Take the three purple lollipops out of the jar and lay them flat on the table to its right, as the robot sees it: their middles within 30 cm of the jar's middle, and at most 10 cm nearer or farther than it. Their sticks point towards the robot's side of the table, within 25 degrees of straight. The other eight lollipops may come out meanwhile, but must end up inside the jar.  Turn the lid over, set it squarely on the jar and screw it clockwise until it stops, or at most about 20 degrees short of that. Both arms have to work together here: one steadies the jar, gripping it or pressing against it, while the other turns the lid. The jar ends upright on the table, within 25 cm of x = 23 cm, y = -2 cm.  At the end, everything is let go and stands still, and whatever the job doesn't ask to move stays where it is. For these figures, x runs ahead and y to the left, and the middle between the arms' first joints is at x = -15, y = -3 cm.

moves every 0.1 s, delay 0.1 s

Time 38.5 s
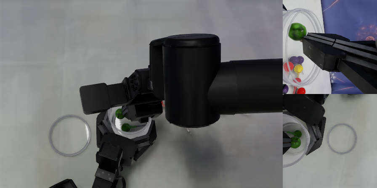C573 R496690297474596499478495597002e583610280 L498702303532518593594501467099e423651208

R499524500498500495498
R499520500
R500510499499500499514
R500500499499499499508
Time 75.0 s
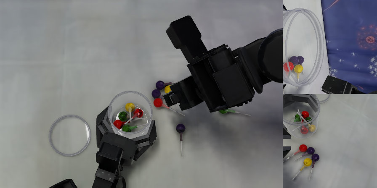C573 R521688305461592510578527557013e609612265 L498702303532518593594501467099e423651208

R516511506509484502500
R516511505509483502500
R516512504509483502500
R515512506509484502500e510499490
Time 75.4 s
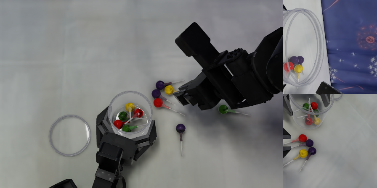C573 R527692308455588512559520578013e613610262 L498702303532518593594501467099e423651208

R515512505508484502500
R515512504508484502500
R515512503508485502500
R511509502505491501500
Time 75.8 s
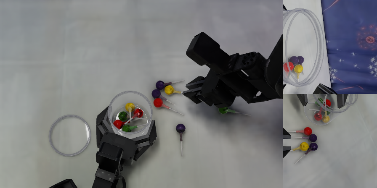C573 R531696311449585512540512591013e616609259 L498702303532518593594501467099e423651208

R510508502504493500500
R508506504504492501500
R509506504504493501500
R508505504504495500500
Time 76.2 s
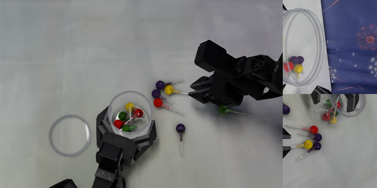C573 R535699312446584511528506596013e618609257 L498702303532518593594501467099e423651208

R507505502502496500500
R506505501502496501500
R506505502503496501500
R507505501502495500500
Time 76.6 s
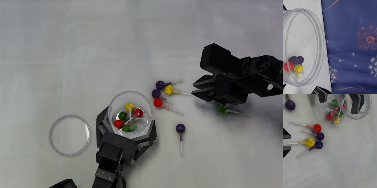C573 R537701313444582511520501598013e619609256 L498702303532518593594501467099e423651208

R505504501501496500500
R503502502
R501501502
hold
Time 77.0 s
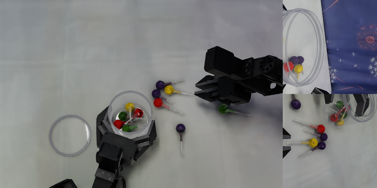C573 R538702313444582509517500599013e619609256 L498702303532518593594501467099e423651208

hold
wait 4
R497500501501501503500
R493501501502501507500
R489505501502502512500
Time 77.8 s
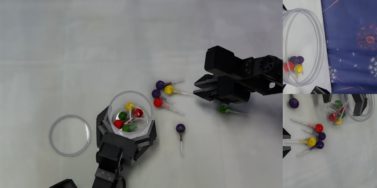C573 R536701314439579511517499599013e618611255 L498702303532518593594501467099e423651208

R486508502503503516500
R485515501502502513500
R486520500501502509500
R488520501501501505500
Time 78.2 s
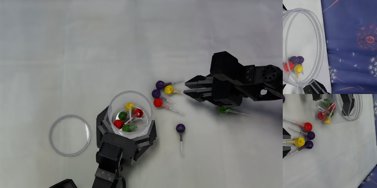C573 R530705315426565515519499598013e615617254 L498702303532518593594501467099e423651208

R494520501
R498513500
R500508499
R501504499499500500486
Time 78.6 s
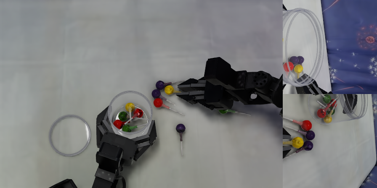C573 R528711315425564516520499598013e612621255 L498702303532518593594501467099e423651208

R500502499499500500486
R500500500500501500493
hold
hold
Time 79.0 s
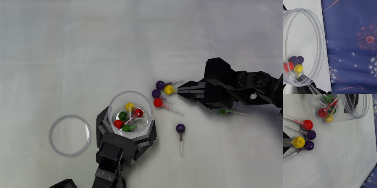C573 R528711315425564515520499598002e611621255 L498702303532518593594501467099e423651208

hold
R501497499
R501492500
R500475501499500495498
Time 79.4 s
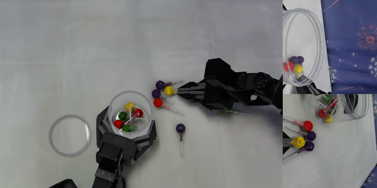C573 R528711314425565515520500598002e612620255 L498702303532518593594501467099e423651208

R500461502498500490498
R497460504500499491498
R498468504500499493498e507486502
R499483502500499496498e503495500
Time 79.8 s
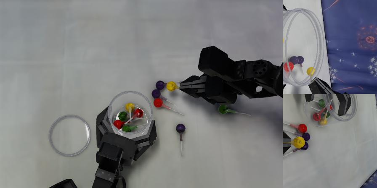C573 R529699314434574513520500598002e617612256 L498702303532518593594501467099e423651208

R498492503
hold
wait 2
R494490497500504498498
R489481494500507496498
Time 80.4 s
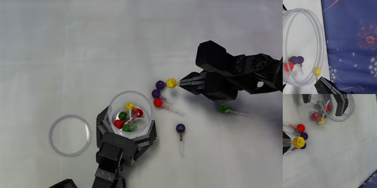C573 R528696314437577515523500597002e618611256 L498702303532518593594501467099e423651208

R478463490501510495498
R472453487501513494498
R467460485501511495498
R466474486501510495498
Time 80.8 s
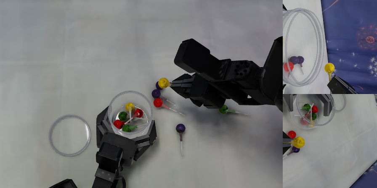C573 R521683310447581524538498592002e617609258 L498702303532518593594501467099e423651208

R470483486501509495498
R468490485500508496498e470527511
R467497483499508495498e463533510
R465501482499508496498
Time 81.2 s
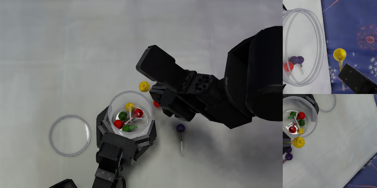C573 R509677304459585532551492586002e606616264 L498702303532518593594501467099e423651208

R475508488497506492498
R484515492493504487498
R490519499491501484498
R494522503491500483498
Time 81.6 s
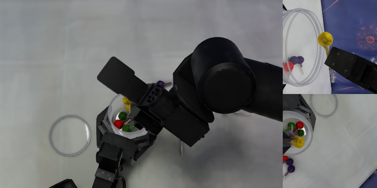C573 R500683298477594527555490583002e587623270 L498702303532518593594501467099e423651208

R498525505492500483498
R498527503492500483498
R498525503494500488498e467485516
R497522504497500493498e477487511
